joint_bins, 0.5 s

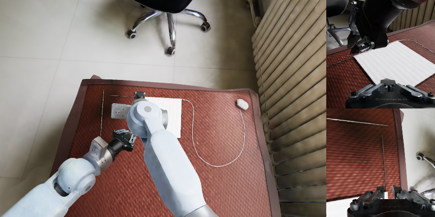R joints -10 79 -23 52 -30 -23 -38, 736 -34 53, 59 22 -78, 80 -7 59, 16. L joints 36 -76 15 -73 -27 23 -3, 624 -59 35, 70 -48 -52, -56 -83 0, 0. Camera 365 -164 801, 41 3 -91, 7 -100 0

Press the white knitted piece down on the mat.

134 131 119 117 134 132 133 38 122 130 139 134 118 122 122 0
